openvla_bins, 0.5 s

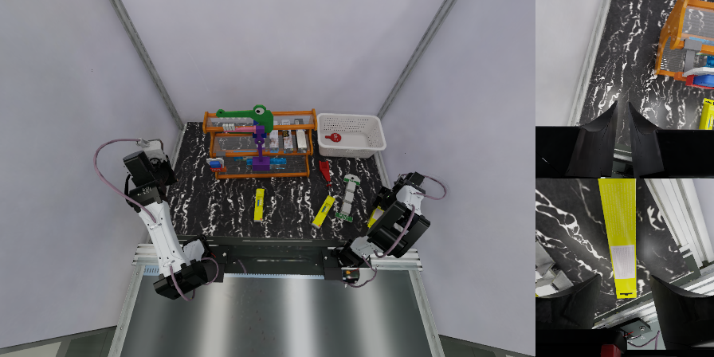R 510 152 947, 16 32 93, 81 49 -31, 67. L -368 -23 794, -16 -42 89, 98 -18 9, 14. Camera 975, -1 -49 -87

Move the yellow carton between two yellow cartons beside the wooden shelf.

128 128 128 128 127 128 201 128 128 128 128 128 128 42
